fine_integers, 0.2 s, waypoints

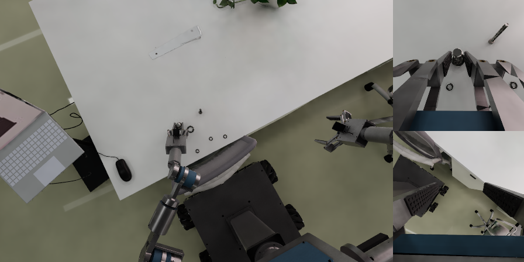R 347 -414 231, 25 3 -97, 57 -81 12, 93. L 659 79 44, 54 -26 -80, -43 -90 1, 28. Camera 440 86 1205, 13 -6 -99, -46 -89 -1
34712,-41368,23113,29229,9400,3876,9324,65889,7892,4418,27862,-6238,9175,2847

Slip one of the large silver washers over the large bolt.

34711,-41365,23116,29222,9404,3881,9324,65861,7903,3669,27850,-6257,9174,4984
